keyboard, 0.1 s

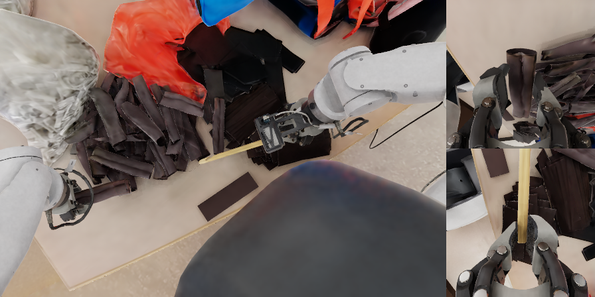R 132 840 238, -39 91 -12, -34 -2 94, 11. L -320 867 100, 0 100 0, -29 0 96, 28. Camera 989, 0 97 24, 100 0 0

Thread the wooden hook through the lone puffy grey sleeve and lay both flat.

R> a10 f2 s2 x11 L> x28
